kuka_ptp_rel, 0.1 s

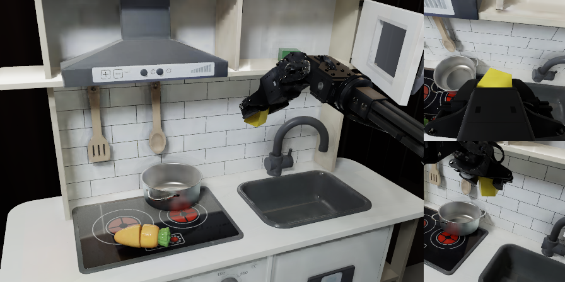R joints -2 -21 9 4 47 -7, 329 -4 212, 81 3 -59, 5 -100 3, 37. Camera -201 334 410, 83 -40 -38, -42 -91 3

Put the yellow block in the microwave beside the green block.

PTP_REL {A1 -1.77, A2 1.33, A3 -4.73, A4 -0.18, A5 1.21, A6 0.70}
GRIP(0.0)
